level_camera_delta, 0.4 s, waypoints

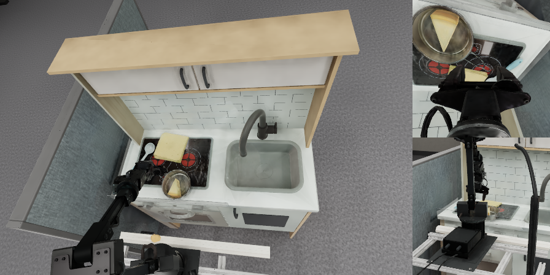R -300 676 289, -15 90 41, -99 -11 -13, 56. Camera 828, -16 85 50, 98 19 0

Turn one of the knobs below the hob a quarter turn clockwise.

R469524404533490493500
